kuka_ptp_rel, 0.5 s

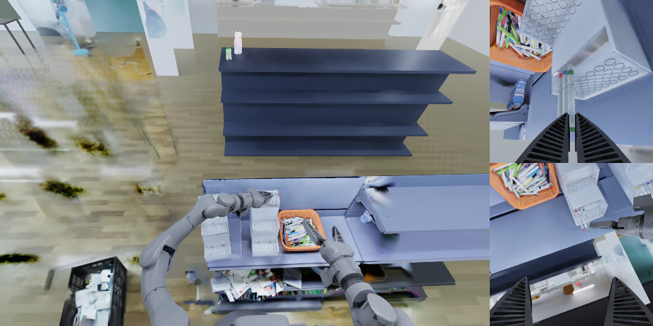R joints -112 -56 125 -166 -3 21 66, 347 -260 547, 93 3 -36, 10 94 32, 119. L joints -14 36 52 -107 102 -57 -8, 627 -126 361, 50 -70 -52, 82 57 2, 8. Camera -58 57 1309, 70 -5 -71, -5 -100 2

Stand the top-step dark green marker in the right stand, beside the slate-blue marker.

L: PTP_REL {A1 0.39, A2 0.05, A3 0.15, A4 -0.08, A5 0.41, A6 0.30, A7 0.12}
L: GRIP(2.5)
